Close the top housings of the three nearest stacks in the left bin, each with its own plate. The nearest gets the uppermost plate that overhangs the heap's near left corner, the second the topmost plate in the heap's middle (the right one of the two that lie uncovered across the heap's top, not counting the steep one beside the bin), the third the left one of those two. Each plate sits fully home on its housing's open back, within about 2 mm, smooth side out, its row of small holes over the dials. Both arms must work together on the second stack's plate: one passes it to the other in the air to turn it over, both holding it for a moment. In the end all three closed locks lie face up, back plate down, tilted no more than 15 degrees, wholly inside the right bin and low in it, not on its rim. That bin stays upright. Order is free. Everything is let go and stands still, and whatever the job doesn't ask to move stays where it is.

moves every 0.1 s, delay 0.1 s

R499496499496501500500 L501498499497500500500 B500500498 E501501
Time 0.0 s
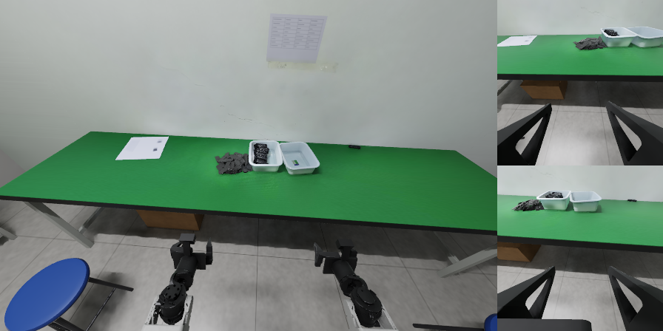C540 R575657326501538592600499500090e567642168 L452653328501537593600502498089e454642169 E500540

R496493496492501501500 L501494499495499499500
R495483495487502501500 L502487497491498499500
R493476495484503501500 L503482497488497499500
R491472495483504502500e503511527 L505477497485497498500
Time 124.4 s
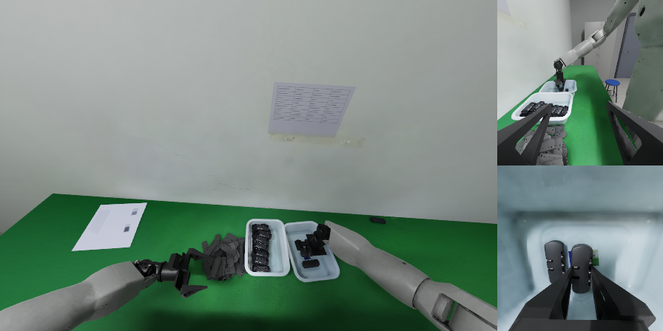C540 R582729344487599499488500599031e628627255 L469666302600499501501500400089e368597231 E500540

R500508501
R500510500
R499508500
R499506499
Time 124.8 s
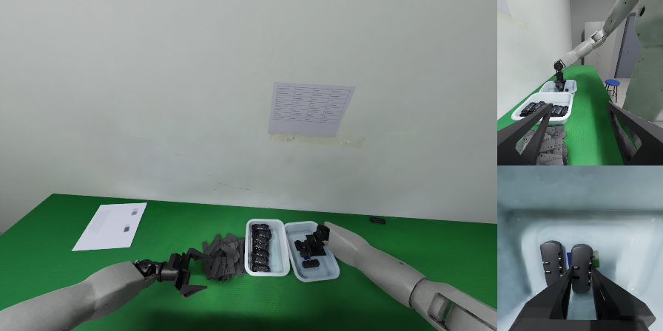C540 R582731344487599499489500599031e627627256 L469666302600499501501500400089e368597231 E500540

R499505500
R500504500
R500503500
hold
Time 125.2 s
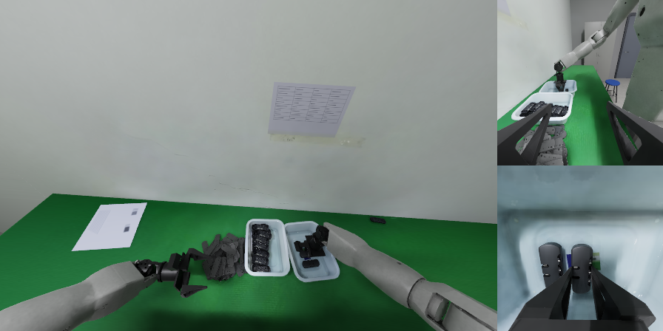C540 R582732344487599499489500599031e626628256 L469666302600499501501500400089e368597231 E500540

hold
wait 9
R501501500500501500516
R500502500500501500516
R500502500500500500512
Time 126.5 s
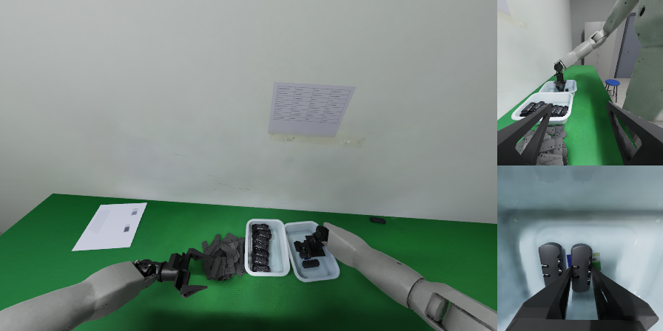C540 R582732344487599499489500599039e626628256 L469666302600499501501500400089e368597231 E500540

hold
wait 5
R500490500
R500479500
R499465500
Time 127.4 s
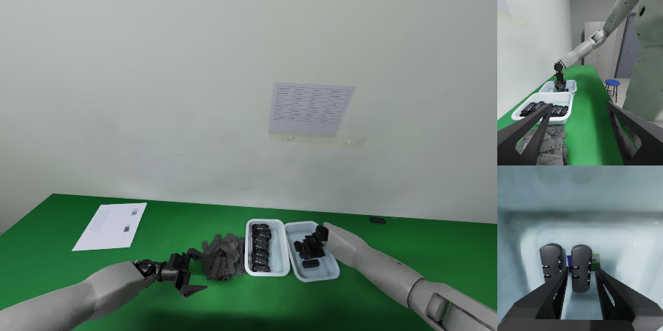C540 R581731344486599498488500599045e627627256 L469666302600499501501500400089e368597231 E500540

R505457500
R506451501
R506449503
R504458502
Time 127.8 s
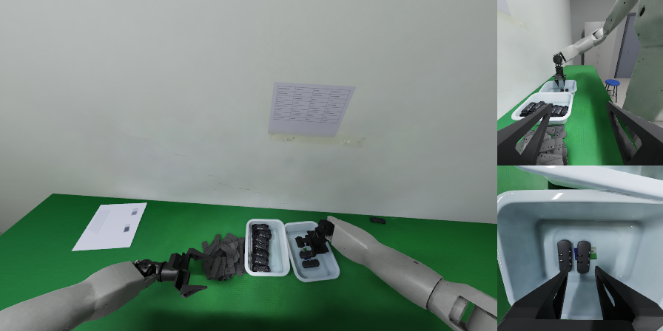C540 R581715343487599497487501599045e635622254 L469666302600499501501500400089e368597231 E500540

R503467502
R502483501
R501494500
hold
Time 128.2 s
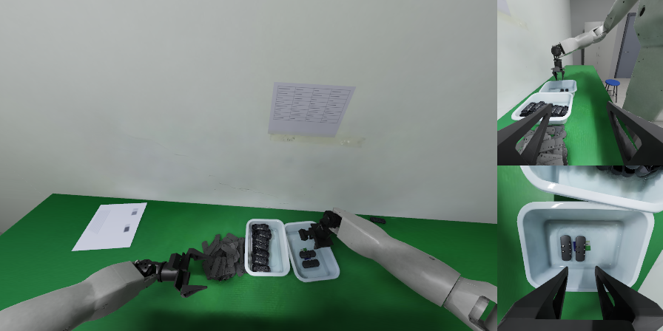C540 R581703344486599499488499599045e639618254 L469666302600499501501500400089e368597231 E500540

hold
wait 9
R497502501501501501500e500502500
R488503503501502503500e497503502
R476504505502502505500e493505505
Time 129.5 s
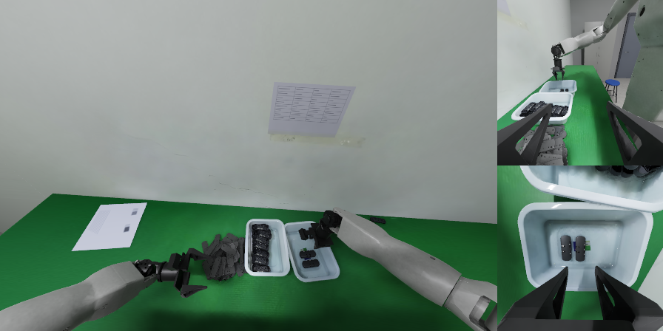C540 R581703344486599499489499599045e639618254 L469666302600499501501500400089e368597231 E500540

R464505508502503507500e489507509
R450503513504505510500e484509513
R440502516504507512500e480510516
R435501516503507512500e477511518
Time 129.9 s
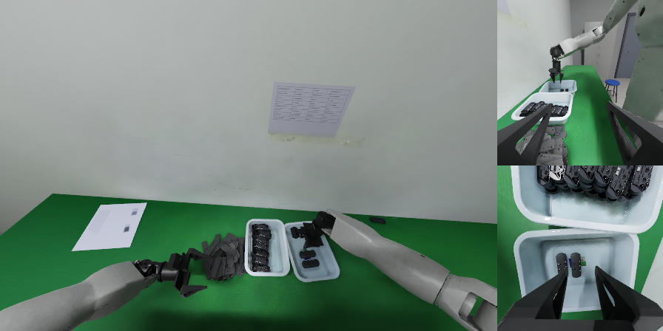C540 R567704347475597504496495600045e636619257 L469666302600499501501500400089e368597231 E500540

R431500516503508512500e474510521
R426498517503510512500e471509523
R424497516502511511500e469509524
R425495516502511510500e466508526
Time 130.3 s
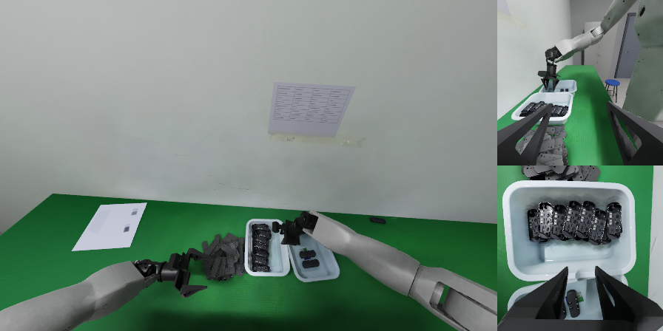C540 R541705351460591511510493599045e627622264 L469666302600499501501500400089e368597231 E500540

R425494514501511508500e465506526
R428495511500511506500e464504527
R431495508499511505500e463502527
R436495505499510503500e463501526
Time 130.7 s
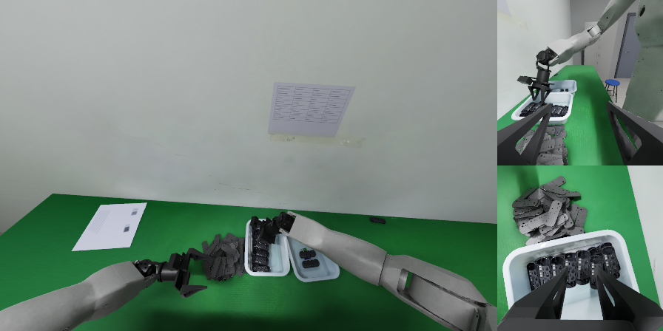C540 R514704355454587518528495596045e614624273 L469666302600499501501500400089e368597231 E500540

R442496503499510500500e463499525
R447497500498509498500e462498524
R450497497498507497500e463496523
R456498496499506495500e464495521
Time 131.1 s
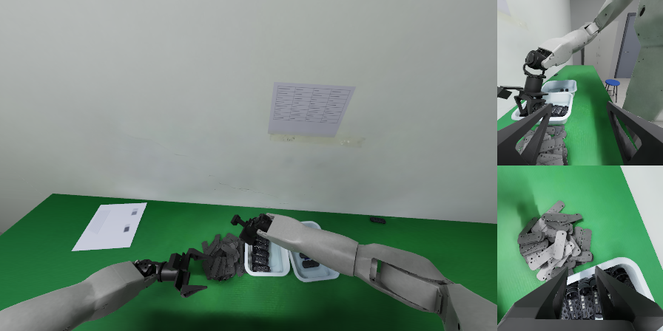C540 R493704354457588521542498591045e601623282 L469666302600499501501500400089e368597231 E500540

R462498495499505494500e466494519
R467498494499504494500e468493517
R472498494499504494500e471493515
R478498494500503493500e474493513
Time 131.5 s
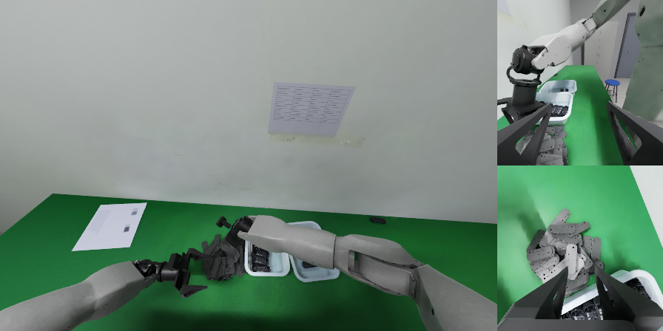C540 R480705350466592522548497587045e589621289 L469666302600499501501500400089e368597231 E500540

R482499495500502494500e478494511
R485499496500501495500e482495509
R490499499500500496500e486497506
R494499501e491498504
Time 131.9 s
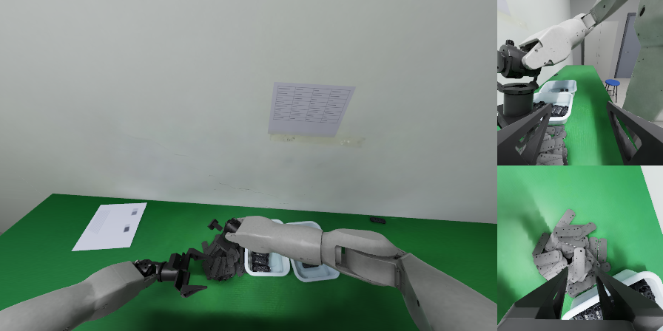C540 R474705347474594521551494586045e582618292 L469666302600499501501500400089e368597231 E500540

R497500502e496500502
R499501502
R500501503
R500501503
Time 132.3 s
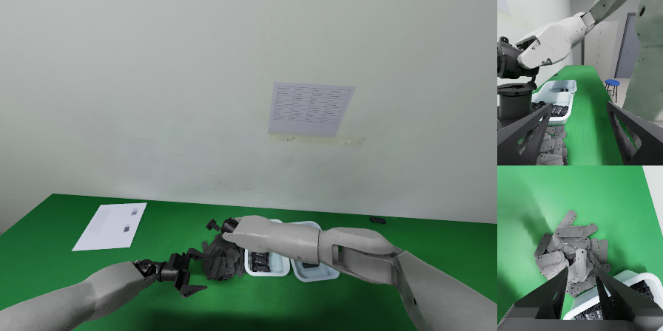C540 R473704347475595521550494586045e580618293 L469666302600499501501500400089e368597231 E500540

R500501503
R500501502
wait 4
R502507498
R505513496
R509525494499501499500
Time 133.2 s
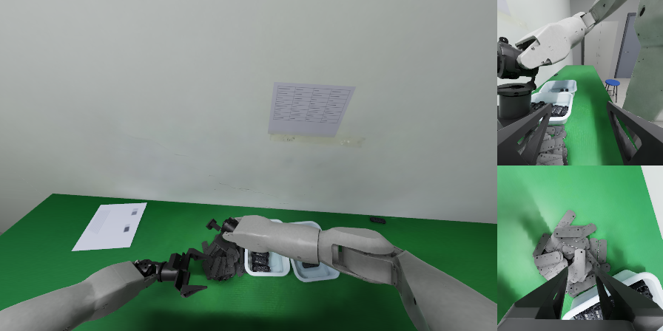C540 R473705347476595521550493586045e580618293 L469666302600499501501500400089e368597231 E500540

R509531493
R507527492
R501522493
R498519497
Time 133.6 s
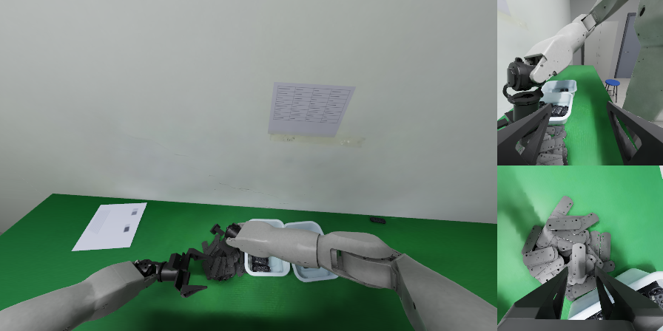C540 R477714345478595521551493586045e579620291 L469666302600499501501500400089e368597231 E500540

R497518499
R498514499
R498512499
R498511499
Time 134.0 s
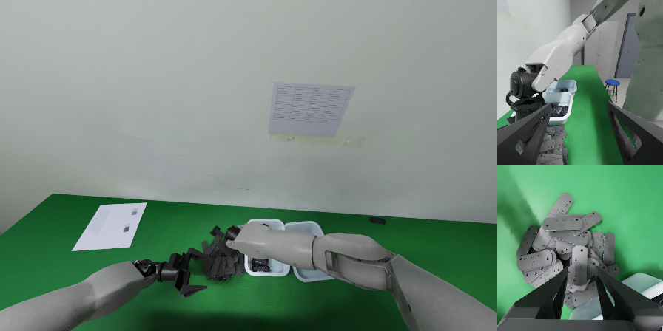C540 R476718346477595522551493586045e577621290 L469666302600499501501500400089e368597231 E500540

R497511498
R497511498
R497508498e496509493
R498507498e497510492
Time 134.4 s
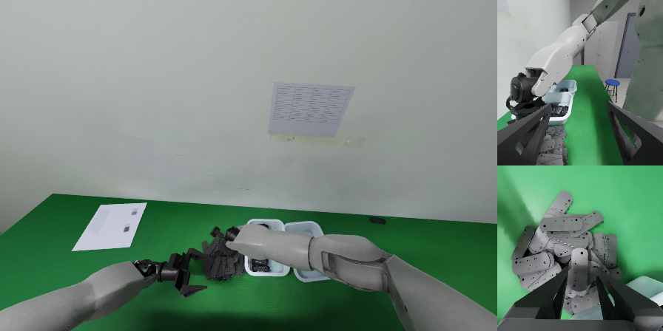C540 R476721347477595522551492586045e575622290 L469666302600499501501500400089e368597231 E500540

R499510495
R500509496
R499505497
R499503497
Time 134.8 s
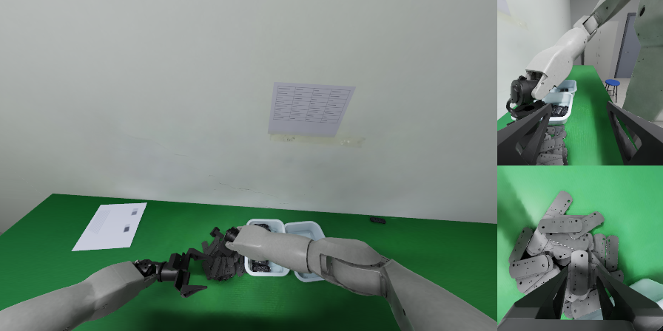C540 R475723347477595522551493585045e573624288 L469666302600499501501500400089e368597231 E500540

R500503497
R500503497
R500503497
R500503498
R500503499
R500502499
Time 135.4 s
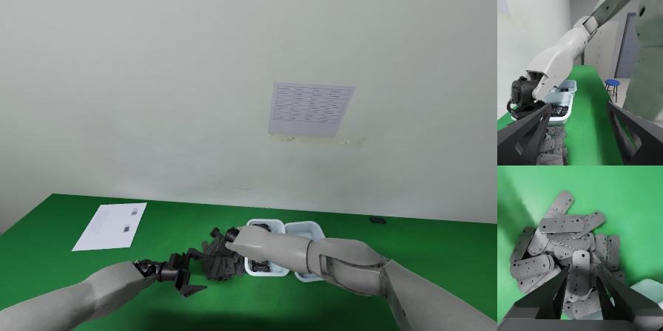C540 R475723347477595521551493586045e573624288 L469666302600499501501500400089e368597231 E500540

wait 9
R500502500
R500503501
R500505500500501499500
R499506500
R498507499499500499500
R497506500
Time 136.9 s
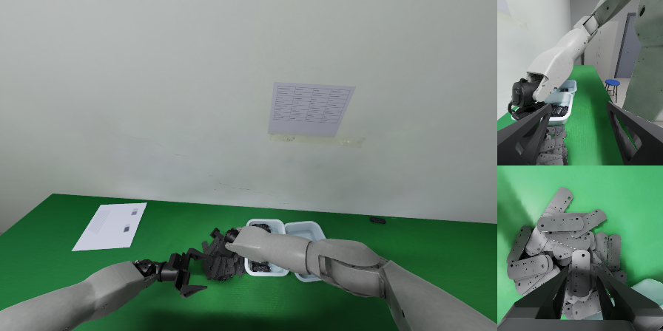C540 R475724347478595521552493585045e572624288 L469666302600499501501500400089e368597231 E500540

R498506501500500499500
R498506502
R498504502
R498504500
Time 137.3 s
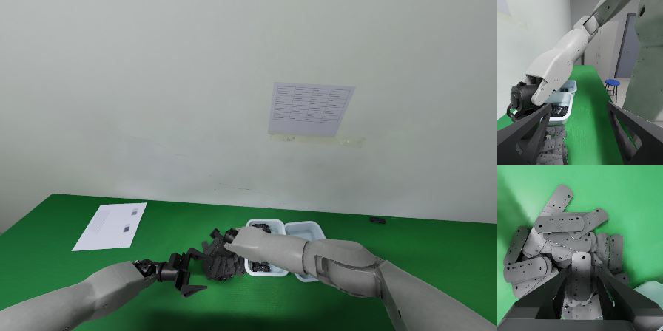C540 R475726347479595521552493585045e570625288 L469666302600499501501500400089e368597231 E500540

R500504500e497506496
R500503499e498506496
R501506497
R501503499
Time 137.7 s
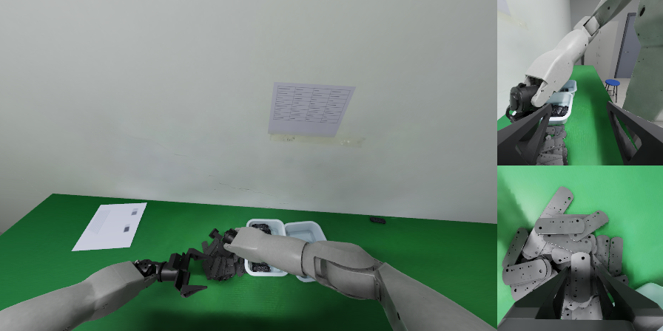C540 R474726347478595522551492586045e570625287 L469666302600499501501500400089e368597231 E500540

R502502500
R501502500
R501502500
hold
R500502500
R500502500
R500502500
R501502500
R500502500
hold
R500502500500500499494
R501502500500500499494
R500502499500500500488
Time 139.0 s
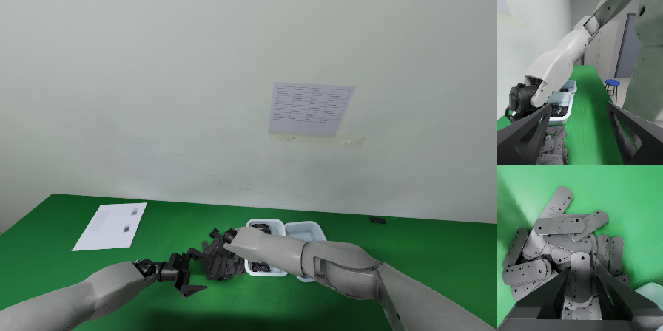C540 R474726348479595522551492585041e569626287 L469666302600499501501500400089e368597231 E500540

R500502499499500500488
R499502499499500500488
R499502499500500500488
R500502499500500500494
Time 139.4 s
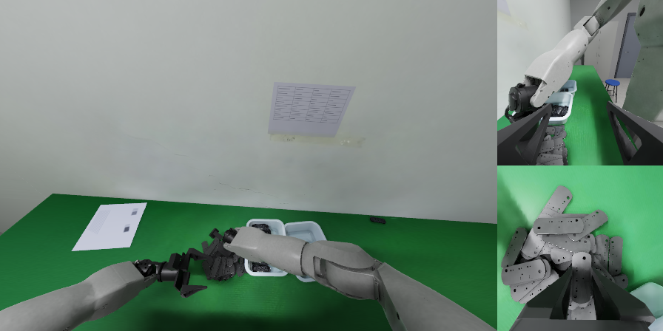C540 R474726348479595522551492585030e569625287 L469666302600499501501500400089e368597231 E500540

R500502499500500500494
R500502499500500500494
R500502499500500500504
hold
R500502499
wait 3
R500494500
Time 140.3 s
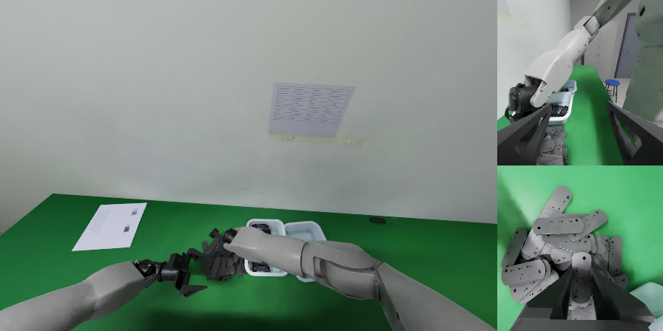C540 R474726348479595522552492585030e569625287 L469666302600499501501500400089e368597231 E500540

R500487500
R498475501
R501469506
R501470508
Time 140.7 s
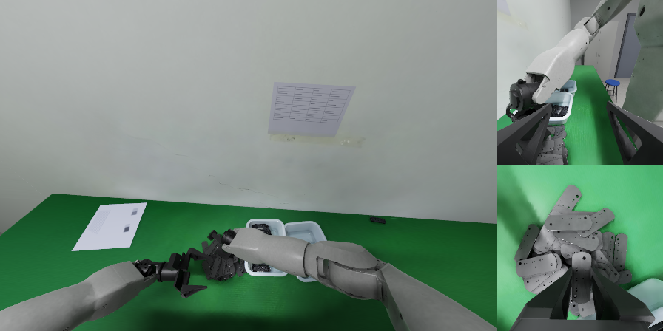C540 R474722343480596519550493586030e572625287 L469666302600499501501500400089e368597231 E500540

R501473510
R501484508e507491510
R500493507e503493508
R500494510
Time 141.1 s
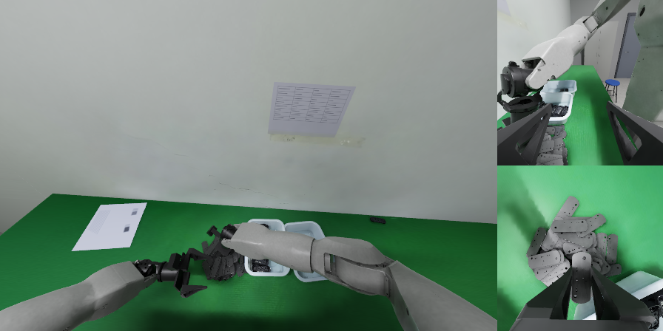C540 R474715344480596519551494586030e575623289 L469666302600499501501500400089e368597231 E500540

R500496509
R499497507
R499497507
R500498505
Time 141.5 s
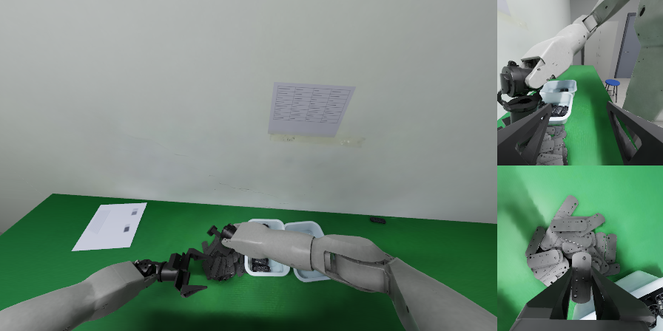C540 R474715344480596519551494586030e576622290 L469666302600499501501500400089e368597231 E500540

R500499503
R500500502
hold
hold
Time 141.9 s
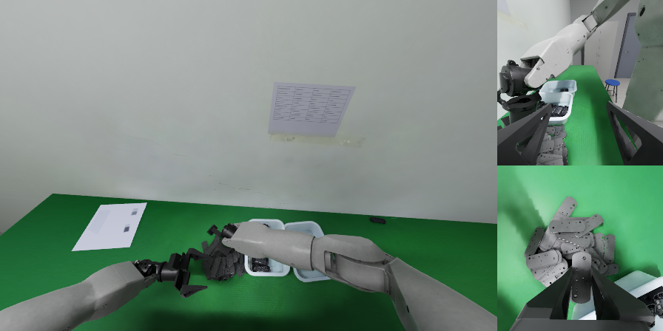C540 R474714345480596520551493586030e576622290 L469666302600499501501500400089e368597231 E500540

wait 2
R499502499e500501500
R498503495498500502500e502503499
R497504490496501504500e504505496
R496506483494502505500e506508493
R496508477492503507500e508511490
R494510469489503509500e510514486
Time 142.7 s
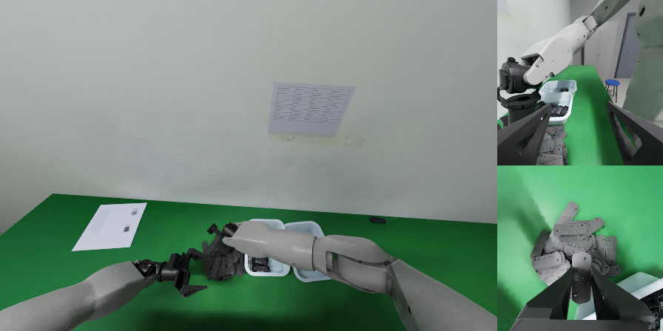C540 R473713344475595517553499585030e577623289 L469666302600499501501500400089e368597231 E500540

R494510465488503510500e511516484
R494510463487504511500e513517482
R492506462486505513500e514517480
R492503462485506514500e515518478
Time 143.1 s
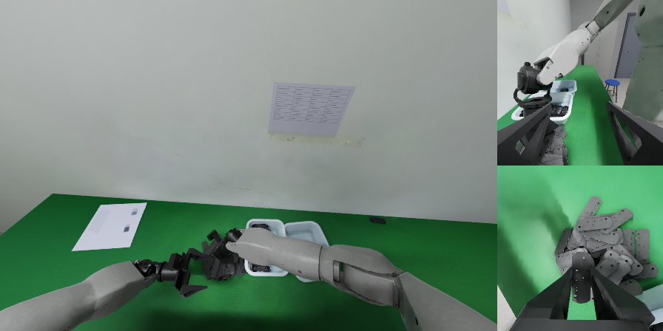C540 R469715331461592504555520581030e581628283 L469666302600499501501500400089e368597231 E500540

R493500461485506515500e517518476
R494498460484506515500e518519474
R495495461484507516500e519518472
R496492463484508517500e520518470
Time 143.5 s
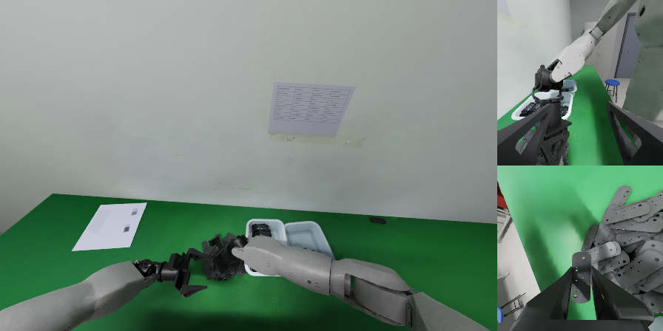C540 R465712318442581490555547569030e587634275 L469666302600499501501500400089e368597231 E500540

R498488465484509518500e521517468
R501486469484509518500e521517466
R504483473485510518500e522515465
R507481476485510518500e522514464
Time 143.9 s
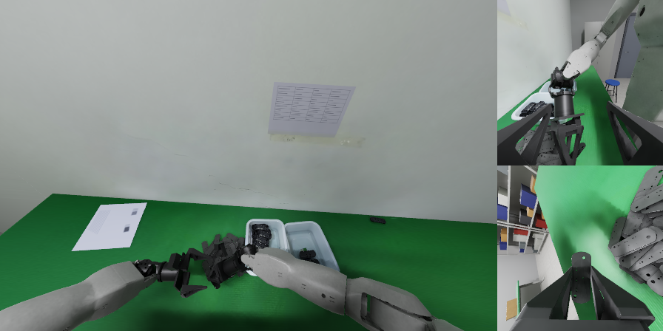C540 R463704308422561484546573550030e595639263 L469666302600499501501500400089e368597231 E500540

R510478479486510518500e523512464
R513478483487511518500e523510463
R517477486487511518500e523508463
R520477488488511517500e523507463
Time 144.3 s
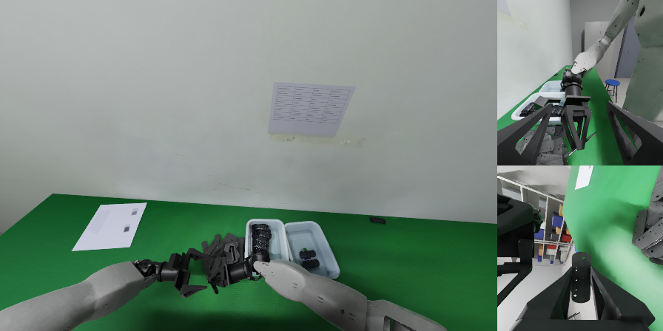C540 R466692303407535488531590530030e603643250 L469666302600499501501500400089e368597231 E500540

R524477491489512517500e523505463
R526476493490512516500e522503463
R529478495491511515500e521502464
R530479496492511515500e520500466
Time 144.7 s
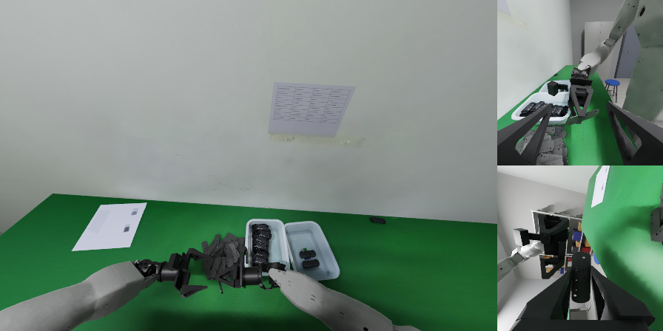C540 R475680302401511501511598514030e612644237 L469666302600499501501500400089e368597231 E500540

R531479497492511514500e520498468
R531481497493510513500e519497469
R532482498494510512500e518496471
R531484499494510511500e517495472
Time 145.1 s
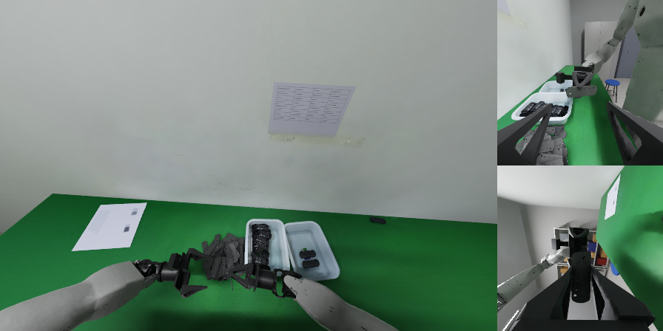C540 R487669303402492516493600505030e619643226 L469666302600499501501500400089e368597231 E500540

R530485498495509510500e516495474
R529486498496508509500e515495476
R527487498497508508500e514494479
R524489498497507507500e512495481
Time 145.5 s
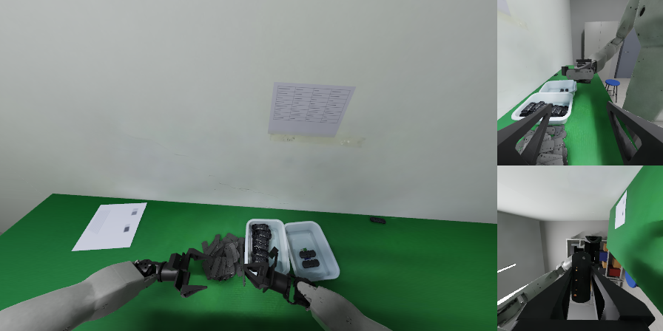C540 R498661305406480529480598501030e624640217 L469666302600499501501500400089e368597231 E500540

R521492498497506506500e510495484
R518493498497505505500e509496486
R514495497498503504500e507497489
R511497498499502503500e505498492
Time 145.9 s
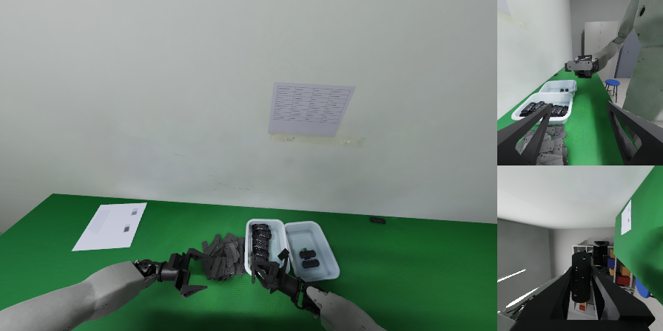C540 R506657305411474537473596500030e628638212 L469666302600499501501500400089e368597231 E500540

R506500498e503499495
R503501498e502500497
R501501498
R501502499
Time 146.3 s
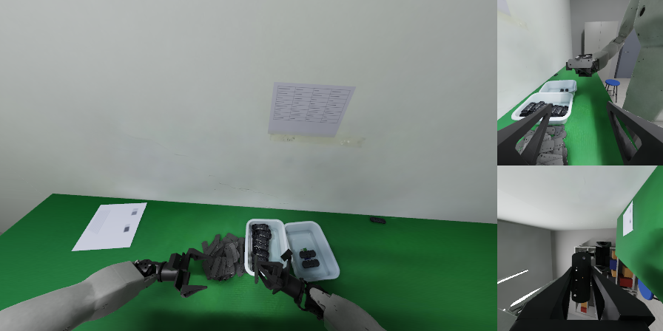C540 R508656305412473538471596500030e629637210 L469666302600499501501500400089e368597231 E500540

R500502499
R500502499
R500502499
R500502499
R500502500
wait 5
L505503500
L511505500
L522507499
L533509498
L540511497
